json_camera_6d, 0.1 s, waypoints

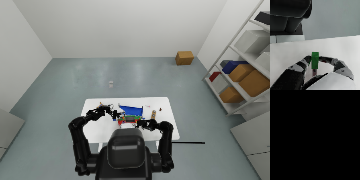R -135 447 1010, -48 82 31, -87 -40 -31, 13, tips -1 129 191, -1 165 211, -15 121 160, -37 126 155, -59 132 151. L -123 288 1066, 47 82 33, 66 -58 49, 14, tips 6 110 200, 7 160 212, 18 115 159, 40 119 155, 62 123 151. Camera 1141, 2 -63 -77
{"right": {"position": [-0.135, 0.447, 1.010], "rotation": [0.130, 0.413, -0.901, -0.866, -0.396, -0.306], "gripper": 0.013, "thumb": [-0.001, 0.129, 0.191], "index": [-0.001, 0.165, 0.211], "middle": [-0.015, 0.121, 0.160], "ring": [-0.037, 0.126, 0.155], "little": [-0.059, 0.132, 0.151]}, "left": {"position": [-0.123, 0.288, 1.066], "rotation": [-0.589, 0.013, 0.808, 0.656, -0.575, 0.488], "gripper": 0.014, "thumb": [0.006, 0.110, 0.200], "index": [0.007, 0.160, 0.212], "middle": [0.018, 0.115, 0.159], "ring": [0.040, 0.119, 0.155], "little": [0.062, 0.123, 0.151]}}

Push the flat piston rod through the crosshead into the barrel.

{"right": {"position": [-0.125, 0.450, 1.023], "rotation": [0.078, 0.570, -0.818, -0.966, -0.159, -0.203], "gripper": 0.000, "thumb": [-0.001, 0.129, 0.191], "index": [-0.001, 0.164, 0.211], "middle": [-0.015, 0.121, 0.160], "ring": [-0.037, 0.126, 0.155], "little": [-0.059, 0.132, 0.151]}, "left": {"position": [-0.124, 0.287, 1.066], "rotation": [-0.589, 0.009, 0.808, 0.657, -0.577, 0.485], "gripper": 0.000, "thumb": [0.006, 0.110, 0.200], "index": [0.007, 0.160, 0.212], "middle": [0.018, 0.115, 0.159], "ring": [0.040, 0.119, 0.155], "little": [0.062, 0.123, 0.151]}}
